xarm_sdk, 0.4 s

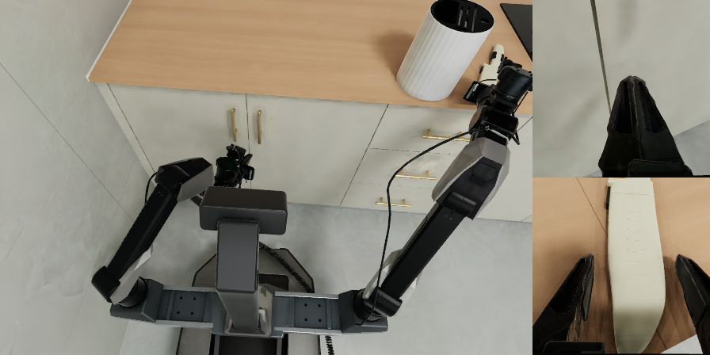R 510 -621 221, 85 -41 -33, -44 -90 -1, 63. L 457 34 -76, 88 -39 -28, -41 -91 0, 0. Camera -172 -39 797, 53 1 -85, 5 -100 2
right.set_servo_cartesian([509.5, -620.8, 221.0, -178.6, -70.7, -27.5])
right.set_gripper_position(502)
left.set_servo_cartesian([456.8, 34.4, -75.9, 180.0, -73.8, -24.3])
left.set_gripper_position(0)

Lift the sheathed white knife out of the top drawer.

right.set_servo_cartesian([517.3, -625.4, 209.6, -178.9, -68.5, -26.6])
right.set_gripper_position(477)
left.set_servo_cartesian([456.9, 34.5, -76.0, 180.1, -73.8, -24.3])
